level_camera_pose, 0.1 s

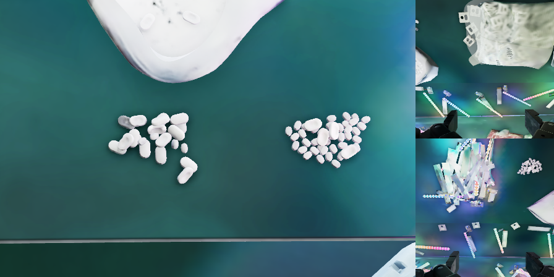R 400 376 278, -1 89 46, -100 -1 -1, 88. L -320 372 276, 0 88 47, -100 0 -1, 87. Camera 790, 8 96 27, 100 -9 0
R600594319499589546400499499088 L420593319500588547400500499087

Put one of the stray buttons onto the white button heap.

R598597321497590544400497499088
